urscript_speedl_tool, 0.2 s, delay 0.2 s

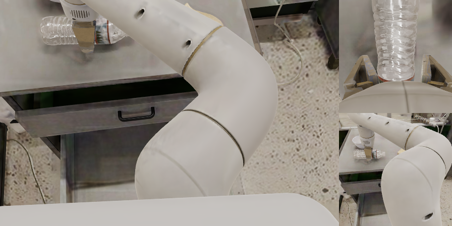R -183 631 506, -12 98 16, -1 -16 99, 85. Camera 665, 0 90 43, 100 0 0

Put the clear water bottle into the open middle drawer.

speedl(in_tool([0.000, 0.000, 0.000, 0.01, 0.01, 0.00]), a=5)
rq_move(221)
